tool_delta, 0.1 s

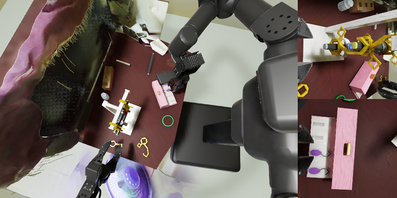R 120 769 279, -15 99 -6, -39 -1 92, 24. L -156 717 -26, 26 61 75, 94 1 -33, 43. Camera 859, 0 97 26, 100 0 0

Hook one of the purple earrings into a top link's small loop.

R493499504501496508501 L500500500500500500501
